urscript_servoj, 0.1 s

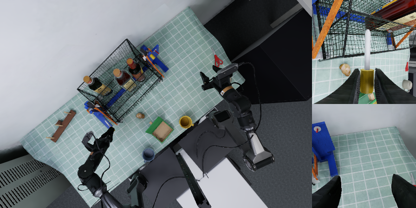R joints -16 42 -46 2 42 -3, 244 -345 290, 80 -16 -58, -21 -98 0, 59. L joints 11 80 -58 -56 65 21, 316 192 232, 38 -66 -64, 3 -69 73, 15. Camera 252 -44 1085, 3 -2 -100, -63 -78 0
servoj([-0.2776, 0.7380, -0.8018, 0.0400, 0.7313, -0.0463]) # right
rq_move(104) # right
servoj([0.1965, 1.3886, -1.0143, -0.9807, 1.1429, 0.3604]) # left
rq_move(217) # left

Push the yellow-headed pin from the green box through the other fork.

rq_move(102) # right
servoj([0.2337, 1.5043, -1.1090, -1.0812, 1.1293, 0.3300]) # left
rq_move(255) # left
